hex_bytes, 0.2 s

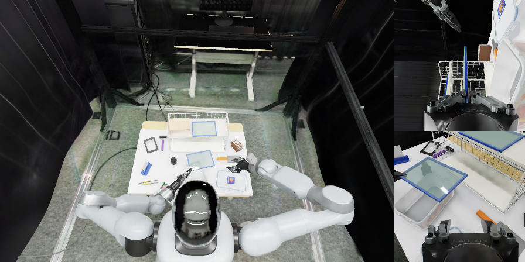R 218 1247 611, -53 72 45, 65 1 76, 59. L -17 1267 583, 65 1 76, 0 100 -2, 6. Camera 1406, 1 82 57, 100 -1 0

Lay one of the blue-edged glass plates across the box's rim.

8008008008008008006A882690B73C7FF79F7F0FFF
